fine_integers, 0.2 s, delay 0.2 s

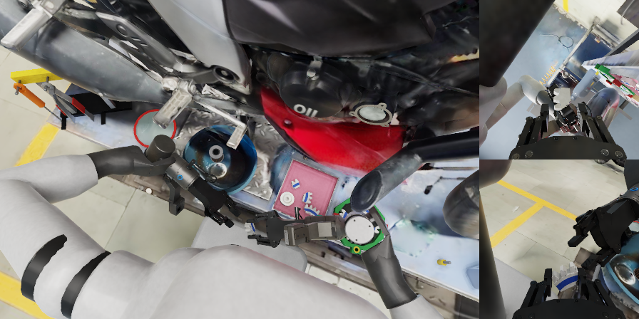R 173 32 126, -34 87 -35, 86 44 25, 33. L 180 90 122, -30 -92 -24, 79 -9 -60, 37. Camera 106 39 904, 28 12 -95, 38 -92 0
17277,3203,12597,-9245,-18417,-9509,3291,18003,9032,12154,12671,18348,-16641,3726

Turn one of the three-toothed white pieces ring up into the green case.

22516,-1653,10976,-12375,-19167,-6668,0,24652,11424,14833,7874,18351,-17795,3821
